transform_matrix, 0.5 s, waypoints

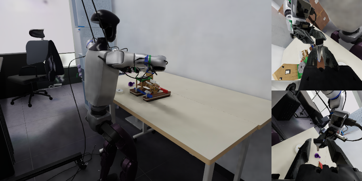R 164 82 198, -25 95 -16, 58 28 77, 39. L 177 99 185, -20 -88 -43, -72 43 -55, 12. Camera -405 -848 424, 55 76 -33, 81 -59 0
right matrix: -0.776 0.577 -0.254 0.164 -0.102 0.283 0.954 0.082 0.622 0.766 -0.160 0.198; gripper: 0.039
left matrix: -0.665 -0.719 -0.201 0.177 -0.196 0.428 -0.882 0.099 0.721 -0.547 -0.426 0.185; gripper: 0.012

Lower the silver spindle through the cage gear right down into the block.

right matrix: -0.780 0.572 -0.253 0.161 -0.099 0.286 0.953 0.089 0.618 0.768 -0.167 0.196; gripper: 0.014
left matrix: -0.664 -0.720 -0.200 0.177 -0.198 0.428 -0.882 0.099 0.721 -0.546 -0.427 0.185; gripper: 0.000
